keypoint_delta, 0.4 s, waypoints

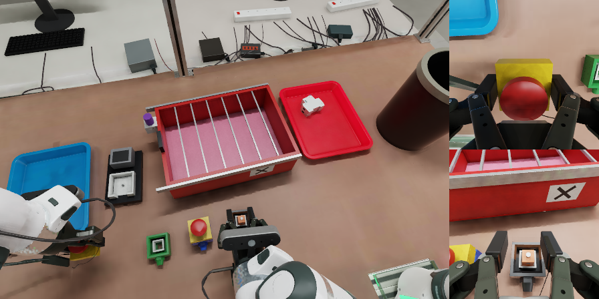R 39 686 173, -10 57 82, 99 0 12, 45. L -363 668 87, -1 100 0, 98 1 19, 63. Camera 790, -1 88 48, 100 1 0

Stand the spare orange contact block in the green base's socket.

R508518498493501500502501501 L500500499462500493541501509
